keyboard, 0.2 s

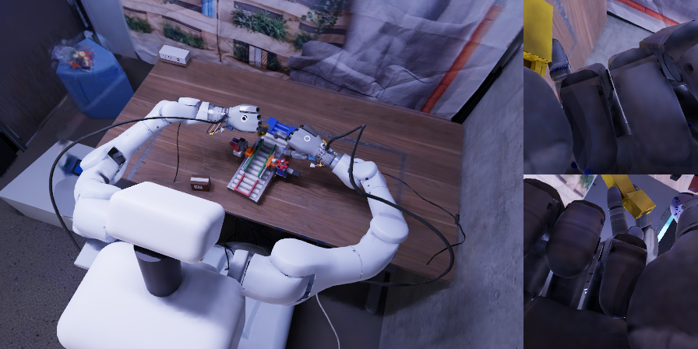R 60 1018 740, -55 68 49, 37 72 -59, 31, tips -50 -144 239, -47 -185 240, -19 -136 143, 4 -133 146, 21 -137 140. L 1 1033 818, 45 65 61, 87 -49 -12, 23, tips -79 150 215, -80 184 216, -35 142 113, -14 142 110, 7 145 107. Camera 1221, 0 86 51, 100 0 0

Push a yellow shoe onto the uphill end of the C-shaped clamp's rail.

R> w11 x1 L> x23
